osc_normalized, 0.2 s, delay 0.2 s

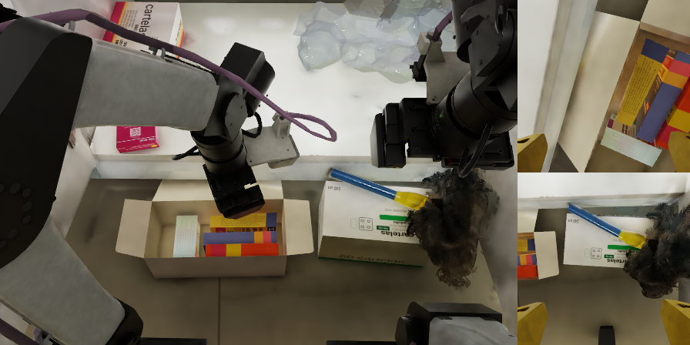R 213 -182 315, 34 1 -94, 0 -100 -1, 77. L 274 53 174, 25 -6 -97, -91 -36 -22, 82. Camera -89 3 711, 57 2 -82, 2 -100 -1

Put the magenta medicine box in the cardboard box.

[0.000, 0.000, 0.000, 0.000, 0.000, 0.000, -0.64, 0.079, 0.089, 0.022, -0.046, -0.034, 0.211, -0.75]
